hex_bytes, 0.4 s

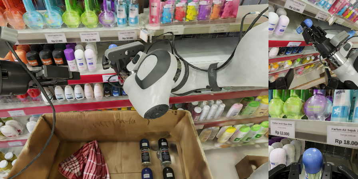R -85 327 572, -41 1 91, 91 -5 41, 41. L -180 289 347, 64 50 59, 75 -57 -33, 68. Camera 792, 0 69 72, 100 0 0

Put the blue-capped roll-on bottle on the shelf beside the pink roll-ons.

7F07FC97A82465C87CFBC8028047FF800800800403
